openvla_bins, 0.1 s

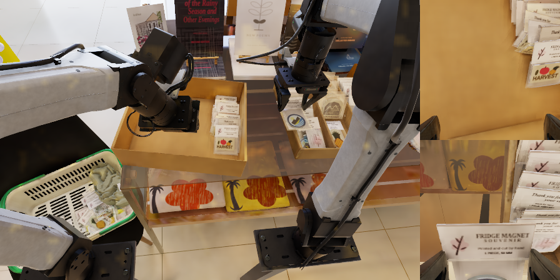R 207 -87 632, -5 67 74, 99 -6 12, 60. L -69 -36 569, 23 22 95, 97 3 -24, 77. Camera 572, 4 -56 -82

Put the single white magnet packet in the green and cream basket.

137 128 130 128 129 129 145 139 127 131 131 131 129 197
